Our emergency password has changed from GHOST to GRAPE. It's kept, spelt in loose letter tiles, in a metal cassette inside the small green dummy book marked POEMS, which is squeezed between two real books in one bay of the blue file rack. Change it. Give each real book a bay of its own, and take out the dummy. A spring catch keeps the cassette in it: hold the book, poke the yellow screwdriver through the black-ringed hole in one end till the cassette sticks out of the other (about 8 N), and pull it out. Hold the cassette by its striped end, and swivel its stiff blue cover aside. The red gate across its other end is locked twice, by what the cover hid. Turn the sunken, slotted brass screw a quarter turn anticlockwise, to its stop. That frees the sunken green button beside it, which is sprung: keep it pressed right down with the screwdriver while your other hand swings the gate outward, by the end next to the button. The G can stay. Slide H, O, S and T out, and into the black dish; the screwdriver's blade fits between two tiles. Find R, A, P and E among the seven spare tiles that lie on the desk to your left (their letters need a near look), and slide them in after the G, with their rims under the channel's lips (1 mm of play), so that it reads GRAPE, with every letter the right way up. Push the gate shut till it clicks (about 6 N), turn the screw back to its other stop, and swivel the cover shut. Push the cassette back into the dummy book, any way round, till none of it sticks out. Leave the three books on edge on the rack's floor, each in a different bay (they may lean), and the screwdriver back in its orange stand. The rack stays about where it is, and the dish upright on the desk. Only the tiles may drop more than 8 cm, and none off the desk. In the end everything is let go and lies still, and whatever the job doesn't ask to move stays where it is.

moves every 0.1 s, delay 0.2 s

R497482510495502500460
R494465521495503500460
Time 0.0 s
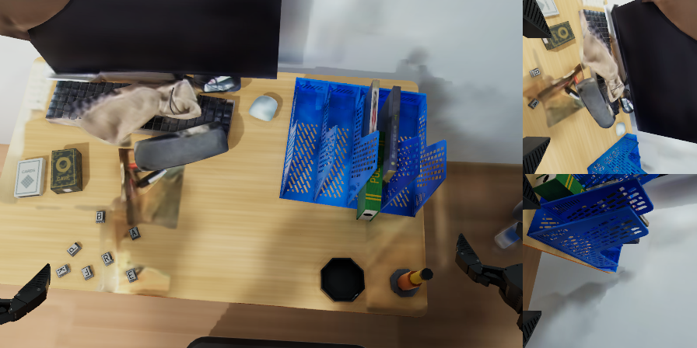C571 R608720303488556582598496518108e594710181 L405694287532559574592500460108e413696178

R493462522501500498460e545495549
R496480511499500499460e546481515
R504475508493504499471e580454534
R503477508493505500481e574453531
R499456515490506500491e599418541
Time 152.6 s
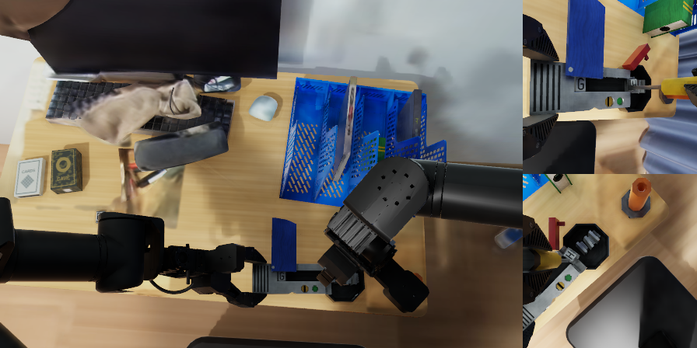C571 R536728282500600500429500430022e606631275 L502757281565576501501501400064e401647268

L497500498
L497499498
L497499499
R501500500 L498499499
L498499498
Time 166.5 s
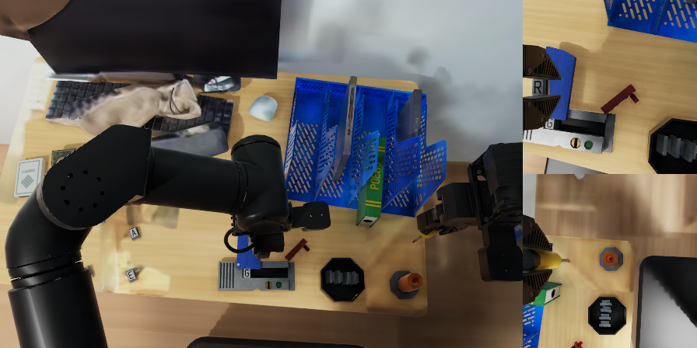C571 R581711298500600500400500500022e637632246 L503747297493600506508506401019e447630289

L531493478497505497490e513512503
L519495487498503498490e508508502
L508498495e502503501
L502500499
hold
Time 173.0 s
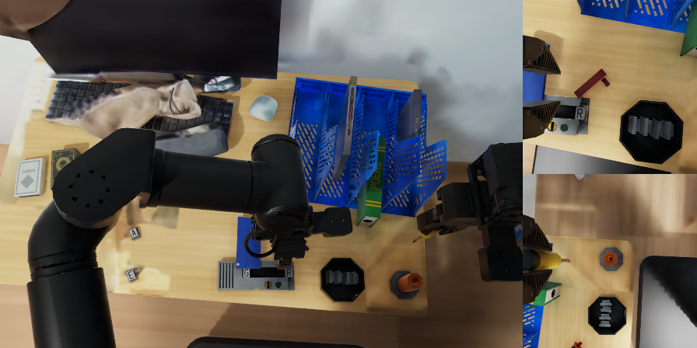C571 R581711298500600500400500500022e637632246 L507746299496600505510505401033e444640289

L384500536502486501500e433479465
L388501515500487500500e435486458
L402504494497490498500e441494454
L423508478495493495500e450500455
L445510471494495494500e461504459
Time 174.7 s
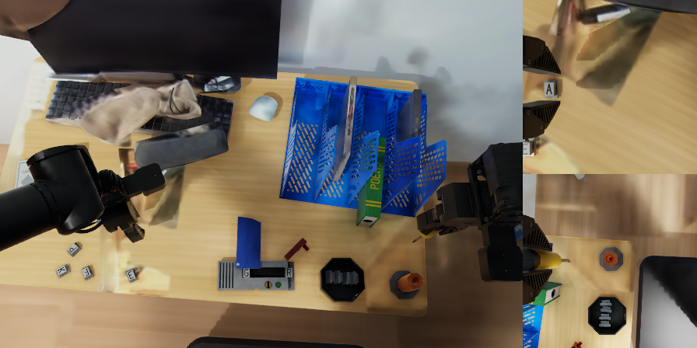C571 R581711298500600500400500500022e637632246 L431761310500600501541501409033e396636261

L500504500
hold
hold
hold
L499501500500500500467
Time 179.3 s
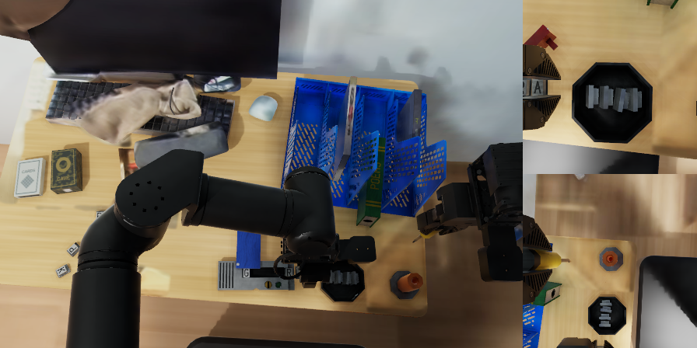C571 R581711298500600500400500500022e637632246 L526763286500600499501499400019e459658290

hold
L498501500
L495501500
L494502500
L495502499
L495501499
L496501500
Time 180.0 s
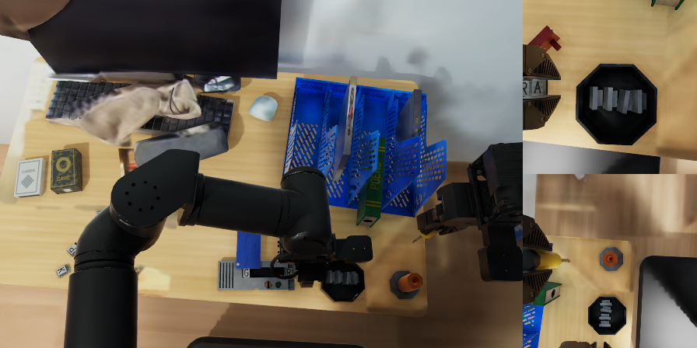C571 R581711298500600500400500500022e637632246 L525764286501600499501499400019e458658290

L497501500
L497502499
L498502499
L497501499
L497500499
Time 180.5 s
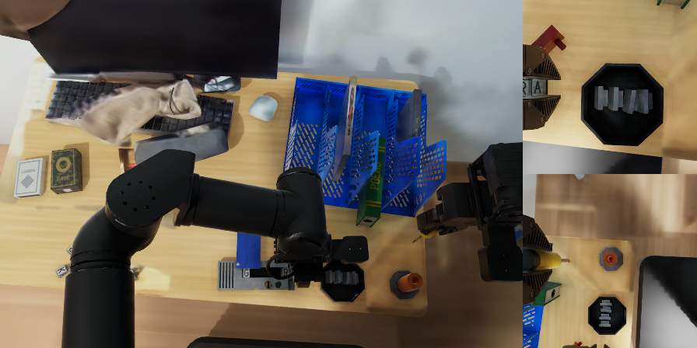C571 R581711298500600500400500500022e637632246 L523764286501600500501500400019e456658290

L496501500
L498501500
L497500500
L496500500
L495501500
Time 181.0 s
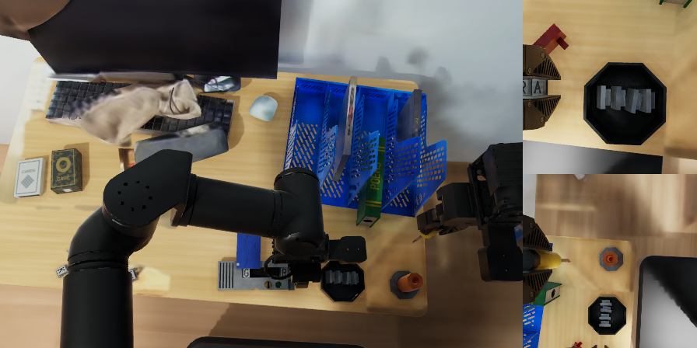C571 R581711298500600500400500500022e637632246 L522764285501600499501499400019e455658290

L497501500
L497500500
L496500500
L495500500
L496499501
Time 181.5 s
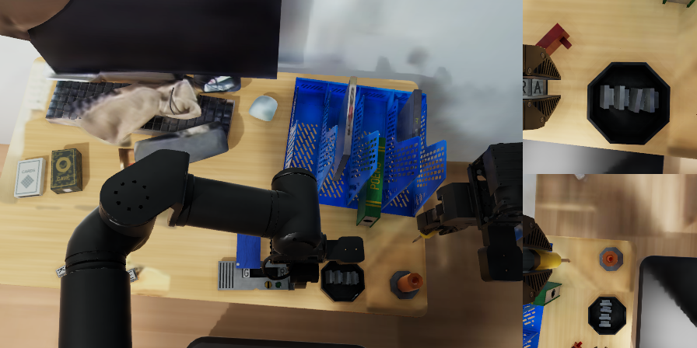C571 R581711298500600500400500500022e637632246 L521764285501600499501499400019e454658290

L497499501
L498500500
hold
hold
hold
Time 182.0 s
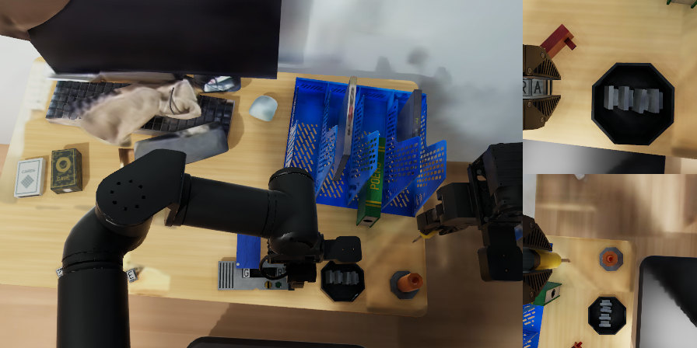C571 R581711298500600500400500500022e637632246 L520764285501600499501499400019e453658290

L499500500501500500514
L499500500501500500506
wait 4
L503498500
L505497500
L506494502
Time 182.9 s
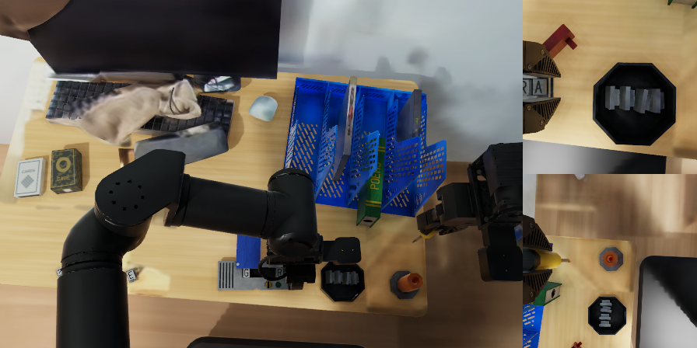C571 R581711298500600500400500500022e637632246 L520764285501600500501500400025e453658290

L506492503
L505481503
L502471502
L500456503501500499509
L496447503501500499509
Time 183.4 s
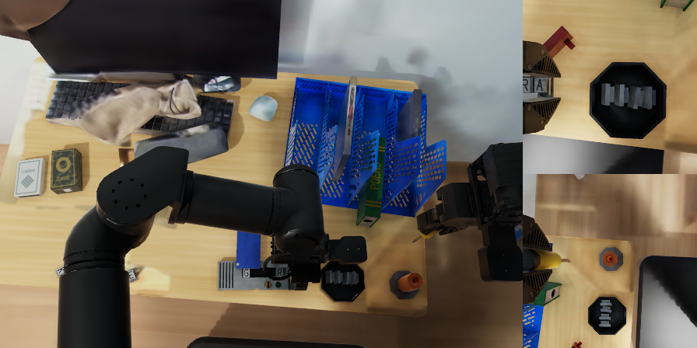C571 R581711298500600500400500500022e637632246 L522757285500600499501499400025e454654291

L499465505501501499507e495469500
L501488505e501484500
hold
hold
hold
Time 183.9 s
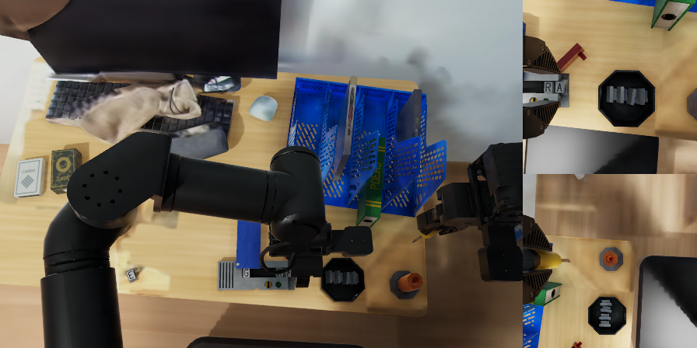C571 R581711298500600500400500500022e637632246 L521744285501600500501500400033e451644291

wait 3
L501500500500498499500e499501500
L502501500498494497500e491505499
L502501502495489494500e481512498
L502501505493484491500e471518496
L501501510493478489500e462522492
L496501516492472489500e456525487
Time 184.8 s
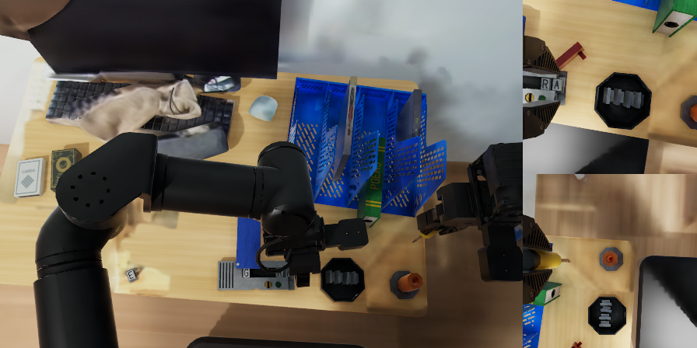C571 R581711298500600500400500500022e637632246 L521744286509599494515493401033e443648289

L487502523491468489500e450526481
L475505531491464490500e446526474
L460508536491460492500e444525466
L443512539491458494500e444521458
L425516538491456498500e446516452
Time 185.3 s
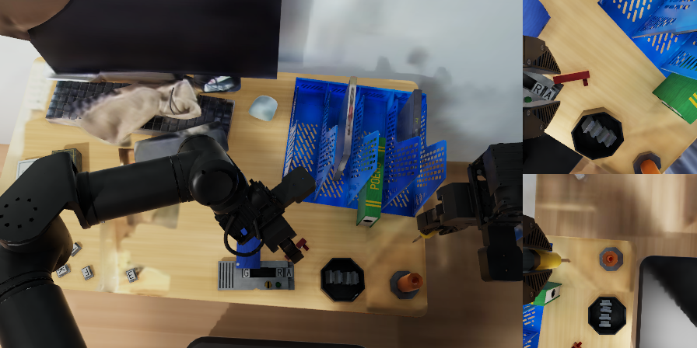C571 R581711298500600500400500500022e637632246 L512745299532594492565472429033e418659278

L408520533491455502500e450509447
L394521524491456504500e454501444
L382519513491457507500e460494442
L376515501492459510500e466487443
L377509489492462511500e473481446
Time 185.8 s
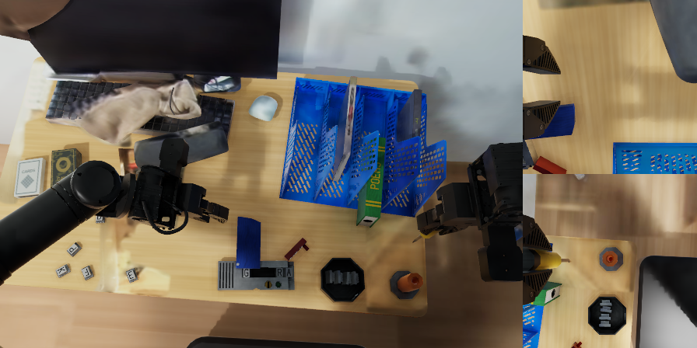C571 R581711298500600500400500500022e637632246 L469753314532595503595469494033e395663256

L383503479492465512500e480477452
L394497475493470512500e486476459
L410493472494475510500e491477465
L427490474495480509500e494479473
L447490479496485507500e497483481
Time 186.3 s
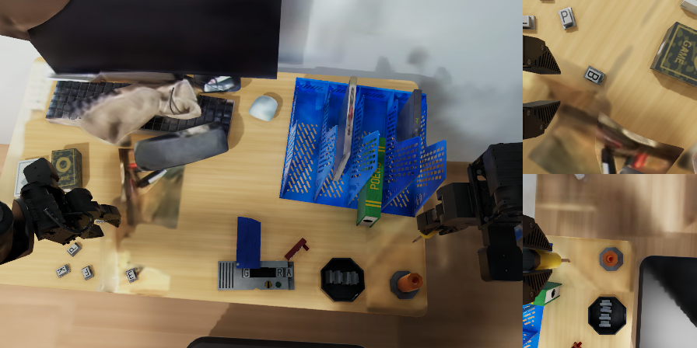C571 R581711298500600500400500500022e637632246 L411755308509600503583491555033e382654232

L469493487498492504500e499489489
L487498495499497502500e499495496
L497500499
hold
hold
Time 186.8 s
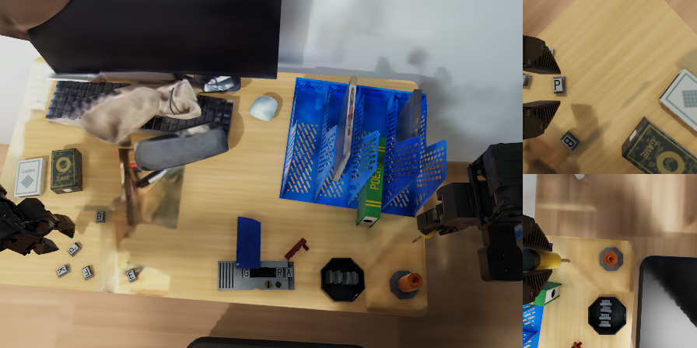C571 R581711298500600500400500500022e637632246 L392752301500600500572500569033e381648225

hold
L498514500500498500500e500504504
L496540500500495500500e502514511
L496548496499495500500e502517513
L497527494e501509506
L497506498
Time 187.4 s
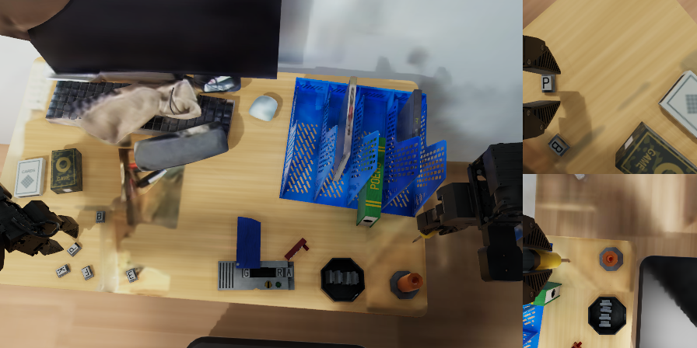C571 R581711298500600500400500500022e637632246 L391764301501600500569499573033e381650227

hold
hold
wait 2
L499500500500500500467
L499500500500500500467
L500500500500500500477
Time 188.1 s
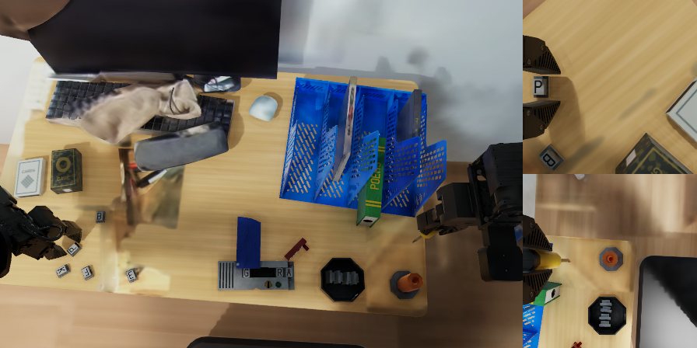C571 R581711298500600500400500500022e637632246 L390765301500600500568500573023e382652228

L501500500500500500482
L501500500500500500482
L501500499500500500482
L501485499
L500471499
L500463503
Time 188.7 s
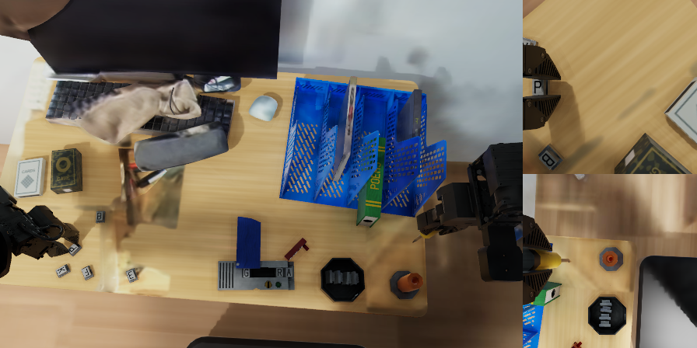C571 R581711298500600500400500500022e637632246 L390764300500600499568501574019e381651227

L501462502
L501477502
L501493502
hold
hold
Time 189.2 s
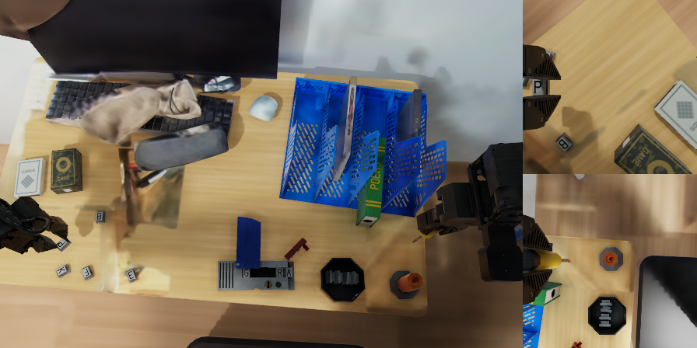C571 R581711298500600500400500500022e637632246 L390750301500600500568500574019e381647224

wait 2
L506501502501502499490e500501501
L520504509502506497490e501506506
L542509517503512495490e502514515
L564511524504518492490e504520524
L585509528506524489490e507523531
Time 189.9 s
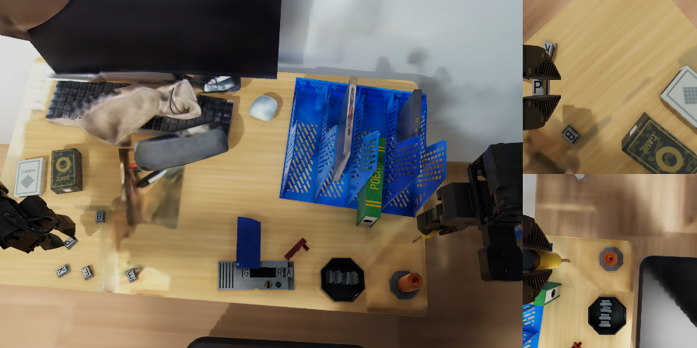C571 R581711298500600500400500500022e637632246 L396752303503600502572497569019e381649226

L600505528507529488490e512525539
L612500522507533489490e517524545
L621494515508537489490e523521551
L623487504509541489490e530516554
L619483491509543491490e536510556
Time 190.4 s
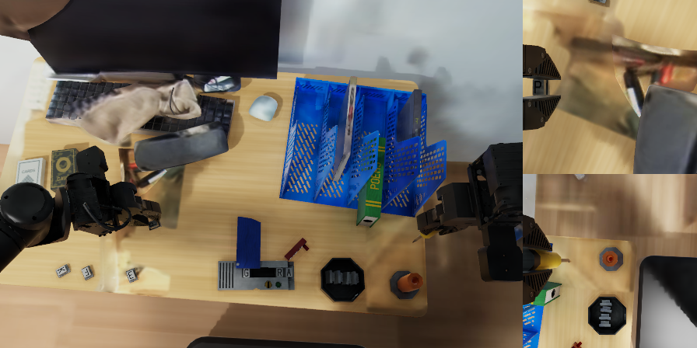C571 R581711298500600500400500500022e637632246 L446755315524597505594476524019e388660245

L611481479509544494490e543503557
L598481470508545497490e549496555
L580483463508545501490e553489551
L561487463509543504490e555482544
L544491464510541507490e555477537
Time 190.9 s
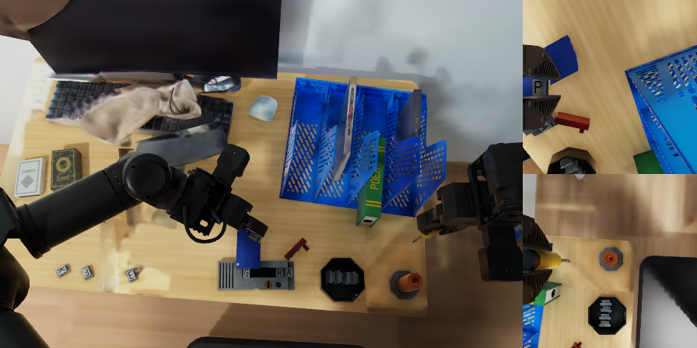C571 R581711298500600500400500500022e637632246 L503747304536593494577467446019e410663272

L528494469510538510490e555475530
L515496475509534512490e553474523
L506498483509529512490e548474516
L500499491508524512490e541477510
L496499496507519511490e534481506
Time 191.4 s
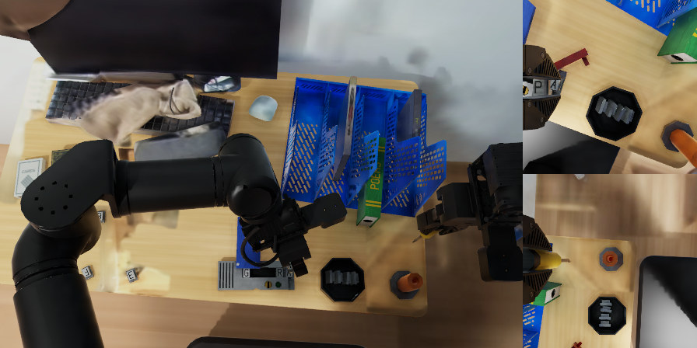C571 R581711298500600500400500500022e637632246 L520744287512599493522490403019e439651289

L497498500506513508490e524486503
L497499501503508505490e513491501
L498500500501503502490e505496500
hold
hold
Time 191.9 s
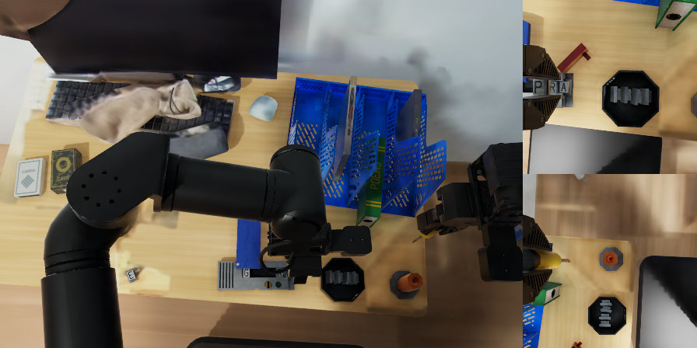C571 R581711298500600500400500500022e637632246 L519743286499600500501500400019e452645291

hold
hold
L505512501e504508500
L515541502e517527501
L520563499e526542499
L514555494e521536497
